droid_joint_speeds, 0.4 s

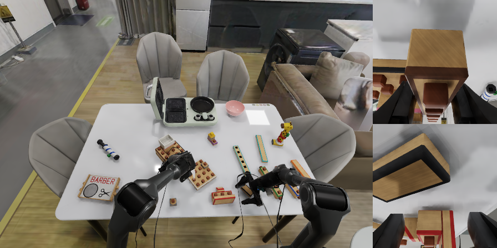R joints -12 104 -48 46 59 42, 267 -209 34, -4 61 -79, -100 -9 -1, 59. L joints -41 112 -81 43 59 82, 405 131 106, 50 37 -78, -61 79 -2, 31. Camera -74 79 875, 69 -4 -73, -3 -100 2

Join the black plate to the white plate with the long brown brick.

[0.00, 0.00, 0.00, 0.00, 0.00, 0.00, 0.30, -0.10, 0.29, -0.33, -0.04, 0.05, 0.04, 0.79]
